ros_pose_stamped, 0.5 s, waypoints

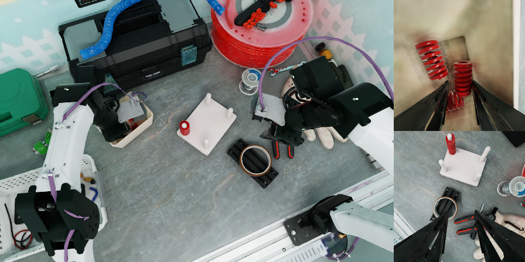R 269 -237 151, 27 32 -91, 77 -64 0, 48. L 457 111 29, -5 -21 -98, -99 -10 7, 41. Camera 142 11 753, 29 -13 -95, -39 -92 0
right_pose: {position: {x: 0.2687, y: -0.2368, z: 0.1515}, orientation: {x: -0.884, y: -0.413, z: -0.198, w: 0.091}}
right_gripper: {position: 0.0475}
left_pose: {position: {x: 0.4565, y: 0.1106, z: 0.0285}, orientation: {x: 0.738, y: -0.665, z: 0.055, w: 0.095}}
left_gripper: {position: 0.0407}

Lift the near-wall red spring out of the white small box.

right_pose: {position: {x: 0.2688, y: -0.2368, z: 0.1515}, orientation: {x: -0.885, y: -0.413, z: -0.198, w: 0.091}}
right_gripper: {position: 0.0482}
left_pose: {position: {x: 0.4567, y: 0.1102, z: 0.0202}, orientation: {x: 0.739, y: -0.665, z: 0.045, w: 0.097}}
left_gripper: {position: 0.0405}
